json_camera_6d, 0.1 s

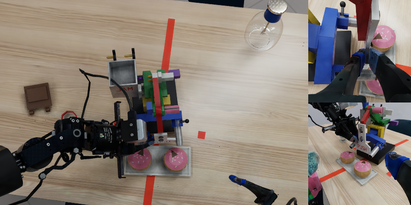R 125 187 714, -73 -65 20, 68 -69 24, 90. L -7 87 816, 81 10 58, 8 96 -28, 5. Camera 895, 0 -32 -95
{"right": {"position": [0.125, 0.187, 0.714], "rotation": [0.025, -0.312, -0.950, 0.682, -0.690, 0.244], "gripper": 0.090}, "left": {"position": [-0.007, 0.087, 0.816], "rotation": [0.580, -0.276, -0.767, 0.084, 0.956, -0.280], "gripper": 0.005}}

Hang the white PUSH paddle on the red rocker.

{"right": {"position": [0.125, 0.187, 0.714], "rotation": [0.027, -0.311, -0.950, 0.682, -0.689, 0.245], "gripper": 0.091}, "left": {"position": [-0.008, 0.092, 0.822], "rotation": [0.588, -0.282, -0.758, 0.087, 0.954, -0.287], "gripper": 0.000}}
